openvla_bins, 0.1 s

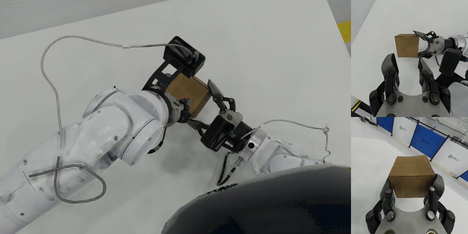R 44 -37 951, -78 -60 18, 58 -80 -15, 93. L 0 -44 836, 37 -21 91, 78 60 -17, 47. Camera 1025, 0 -28 -96

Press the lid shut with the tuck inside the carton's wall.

127 130 132 121 124 129 174 119 131 122 128 128 128 192
